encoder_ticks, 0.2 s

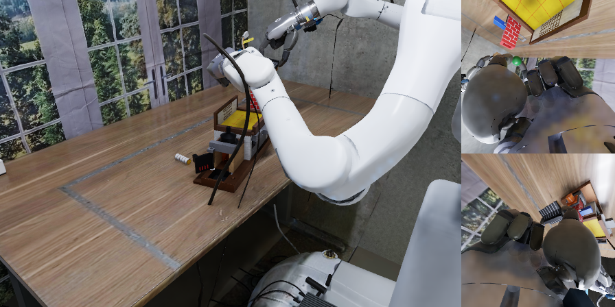R joints -43 -63 -5 -115 -23 14 47, 547 -237 238, 10 0 -100, -98 -17 -10, 44, tips -73 -133 230, -72 -190 231, -38 -144 129, -10 -143 128, 2 -156 117. L joints 48 38 22 -127 16 18 -23, 513 -6 248, -1 -71 -71, 100 0 -1, 16, tips -60 151 220, -60 176 221, -30 148 125, -9 148 127, 6 160 114. Camera -58 863 550, 51 -71 -48, -81 -58 0
1561,1336,1992,742,1786,2212,2580,44,-73,-133,230,-72,-190,231,-38,-144,129,-10,-143,128,2,-156,117,2591,2485,2300,608,2226,2256,1790,16,-60,151,220,-60,176,221,-30,148,125,-9,148,127,6,160,114

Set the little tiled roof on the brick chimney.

1561,1336,1992,742,1786,2212,2580,29,-73,-133,230,-72,-190,231,-38,-144,129,-10,-143,128,2,-156,117,2540,2438,2370,640,2259,2269,1797,0,-60,151,220,-60,176,221,-30,148,125,-9,148,127,6,160,114
